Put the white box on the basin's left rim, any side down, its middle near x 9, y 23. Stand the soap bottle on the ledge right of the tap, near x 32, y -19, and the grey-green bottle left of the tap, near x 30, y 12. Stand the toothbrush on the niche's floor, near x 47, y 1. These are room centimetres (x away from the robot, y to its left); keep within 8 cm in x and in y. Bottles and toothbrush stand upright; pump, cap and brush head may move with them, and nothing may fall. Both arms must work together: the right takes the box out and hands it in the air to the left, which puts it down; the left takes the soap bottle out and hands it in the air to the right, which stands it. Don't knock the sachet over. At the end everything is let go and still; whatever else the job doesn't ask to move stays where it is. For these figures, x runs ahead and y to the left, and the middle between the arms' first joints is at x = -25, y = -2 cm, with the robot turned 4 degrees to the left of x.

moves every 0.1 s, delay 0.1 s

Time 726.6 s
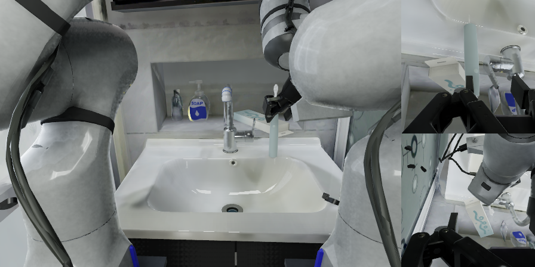C520 R572485408495597526401498489089e558442274 L551559440482572567403497476052e507444323

R510496497499499497500 L513500512504499498500e515514497
R509496497499499497500 L511501510503499498500e514512496
R509496497499499498500 L510501508503499498500
R509496497 L509501507503500499500
R507495497 L508501507
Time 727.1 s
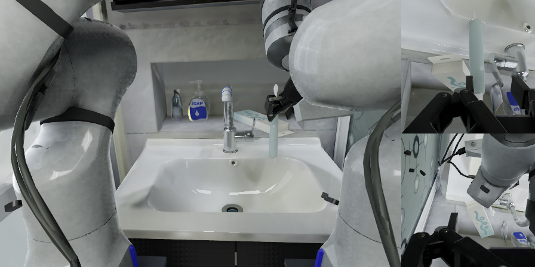C520 R573485408496597525401499488089e558442274 L552559442482571568403499475052e509446323

R505496498 L508500506
R503497499 L507500505
L505501504
L503501503
hold
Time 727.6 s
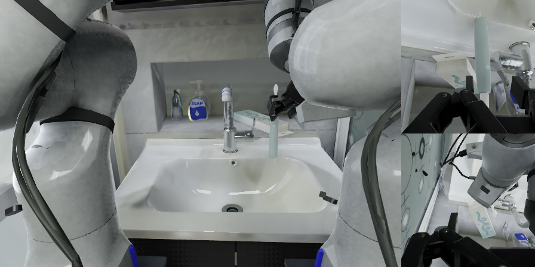C520 R575484407497597525401500488089e558442274 L554559443482570569403499476052e511448322

hold
hold
hold
L499499498
L499499498
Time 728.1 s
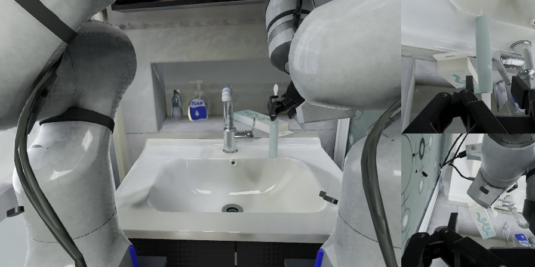C520 R575484407497597524401500488089e558442275 L555560444482569570403500476052e512449323

L499499498
L499499498
L499499498
L499499498
L498509509
L498519521499499499500
L497520522
L497522527
L497522527
L500520523502500502500
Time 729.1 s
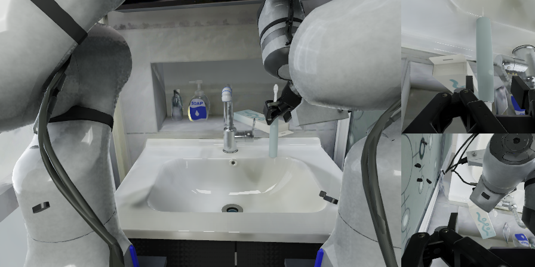C520 R575484407497597524401500488089e558442275 L553565450483572568404502474052e514451328

L501518519502501503500
L502514515502501503500
L503511511502501503500
L503508509502501502500
L503505507
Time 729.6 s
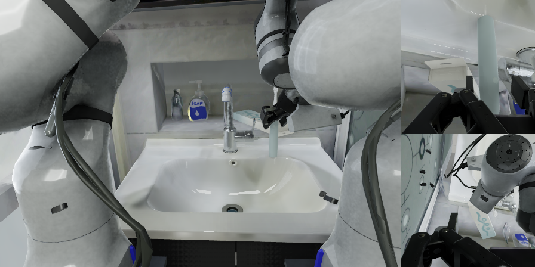C520 R575484407497597524401500488089e558442275 L552569453482571568404501473052e518454331

L503504506
L502504505
L502504505501501502460
L502504505501501502460
L501503504501501502460
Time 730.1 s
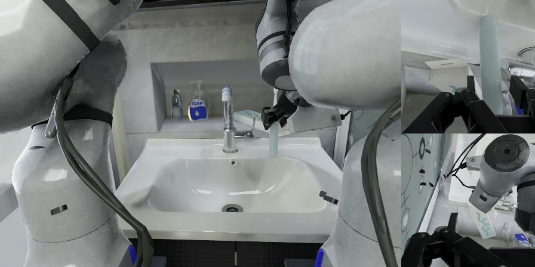C520 R575484407497597524401500488089e558442275 L552569454482570569404501473044e519455331

L501501503501501501461
L500500501500501501471
L500500500500501500476
L499500499499500500476
L499500499499500500476
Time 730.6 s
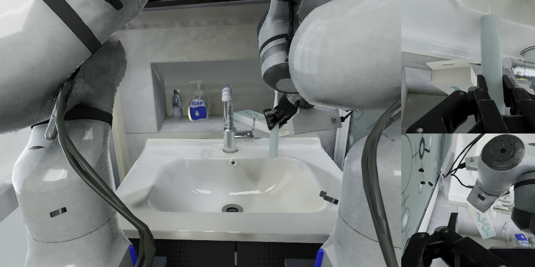C520 R575484407497597524401500488089e558442275 L553570455481570569403500474025e520457331

hold
hold
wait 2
L495493494
L491486490498501501490
L482483479496502502490
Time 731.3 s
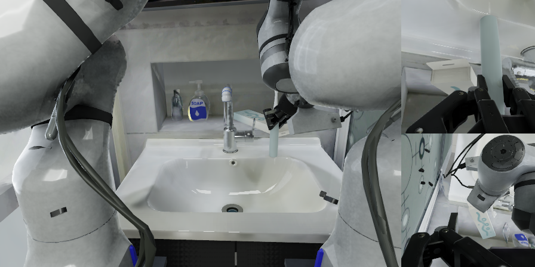C520 R575484407497597524401500488089e558442275 L553570455481570569403500474025e520457330

L472480468494502503490
L467480460493502503490
L462485453492502504490e459460479
L459490449491502504490e457462479
L457494448490502505490
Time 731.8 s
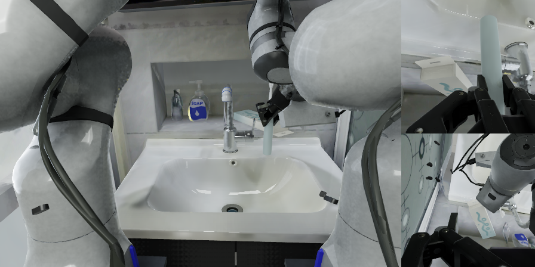C520 R575484407496597525401500488089e558442275 L546565448482572567403496478025e513450326

L464497456492502504490
L464500456491502505490
L463501456491502505490
L460502454491502505490
L467503459492501504490
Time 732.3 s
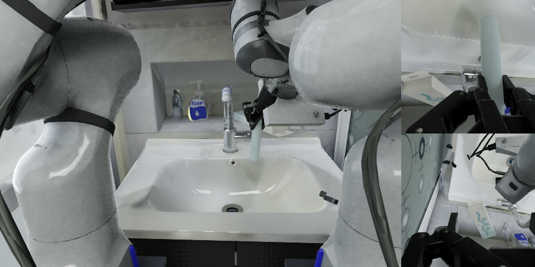C520 R575484407496597525401500488089e558442275 L534563434480576562402490481025e501441320

L465505459491502504490
L462507459490503505490
L457507457490503506490
L463508463491503505490e464484494
L460510466489504504490
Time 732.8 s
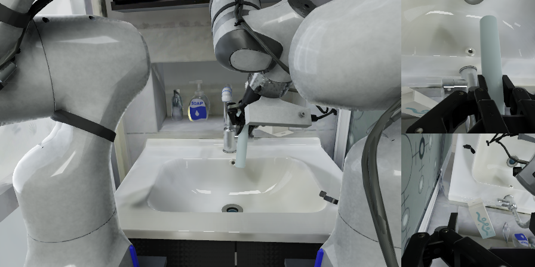C520 R575484407496597525401500488089e558442275 L524563424479580557402485485025e491435317

L455509471488506504490
L449509472486507503490
L459510475488506502490
L461511485487508499490
L461510496486510498490
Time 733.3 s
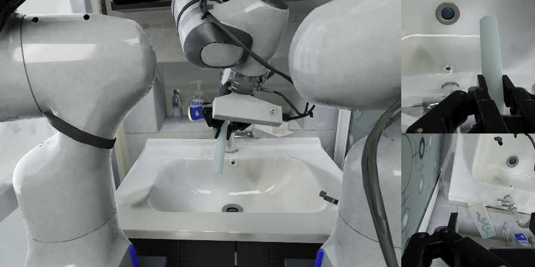C520 R575484407496597525401500488089e558442275 L510563418480585548402481493025e479431316

L460509503485511497490
L462511511484512496490
L468513516483513495490
L475515518484513495490
L482514523485513494490
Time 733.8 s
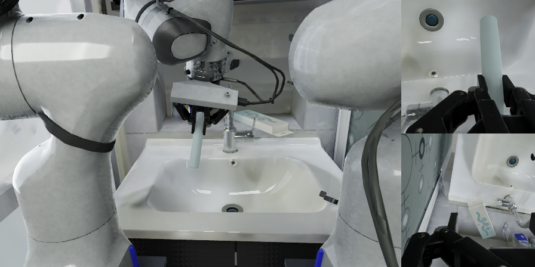C520 R575484407496597525401500488089e558442275 L495561426489592538401485508025e468427323

L487513528487514494490
L492513526489513494490
L494513529491514494490
L496512531493515493490
L499512524494513494490
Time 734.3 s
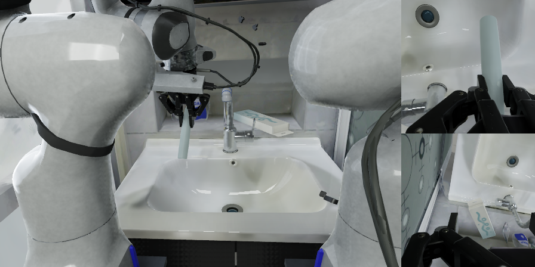C520 R575484407496597525401500488089e558442275 L488561441505596529403497525025e461426337

L499511526497513493490
L501511528499513492490
L502509532501514490490
L503509535503514489490
L506508538505514487490
